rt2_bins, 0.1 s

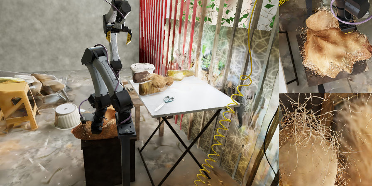R -157 -79 520, -28 39 -88, 5 92 39, 69. L 14 75 999, -17 -47 -86, -98 13 12, 94. Camera -82 -1117 1191, 17 90 -40, 98 -18 1

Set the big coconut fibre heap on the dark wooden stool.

0 127 122 131 119 129 128 66 128 128 128 128 128 128 2
